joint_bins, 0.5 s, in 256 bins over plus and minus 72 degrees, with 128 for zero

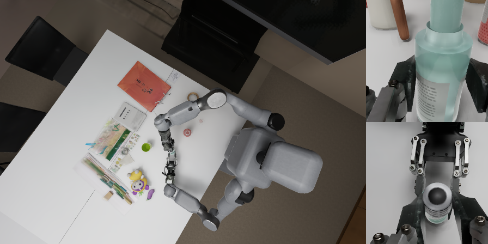R joints -141 -91 92 52 69 2 -69, 456 228 153, -40 55 -73, 81 59 0, 27. L joints 61 -34 -17 -84 -46 -12 63, 446 236 61, 39 -90 -21, -92 -40 0, 40. Camera 432 58 1218, 3 -7 -100, -90 -43 0

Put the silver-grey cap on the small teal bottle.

123 127 131 128 124 127 131 47 128 128 128 128 128 128 128 90
